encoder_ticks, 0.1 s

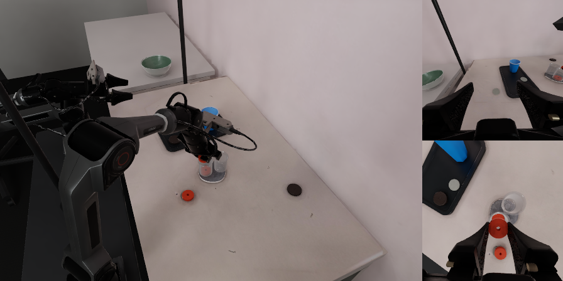R joints 34 106 -74 -3 43 4, 347 -60 89, 28 19 -94, 55 -83 -1, 36. L joints -2 -1 1 5 17 -7, 184 294 165, 97 0 -26, 0 -100 -1, 94. Camera 142 -600 702, 29 67 -69, 92 -39 0
2440,3254,1211,2009,2543,2090,36,2026,2042,2063,2099,2245,1974,94

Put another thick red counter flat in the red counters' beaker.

2437,3257,1215,2007,2526,2093,22,2026,2042,2063,2099,2245,1974,94
